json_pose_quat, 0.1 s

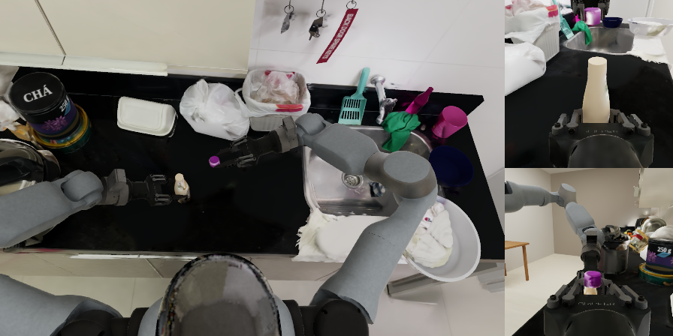R 452 -2 414, -28 95 -13, 96 28 0, 28. L 420 101 284, 22 -84 -50, -97 -25 -1, 44. Camera -7 3 1296, 44 -11 -89, -6 -99 10
{"right": {"position": [0.452, -0.002, 0.414], "rotation": [0.529, -0.450, -0.602, -0.394], "gripper": 0.028}, "left": {"position": [0.420, 0.101, 0.284], "rotation": [0.304, 0.683, -0.534, 0.395], "gripper": 0.044}}

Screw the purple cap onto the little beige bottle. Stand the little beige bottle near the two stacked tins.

{"right": {"position": [0.445, 0.020, 0.413], "rotation": [0.537, -0.440, -0.600, -0.396], "gripper": 0.000}, "left": {"rotation": [0.304, 0.684, -0.534, 0.394], "gripper": 0.000}}
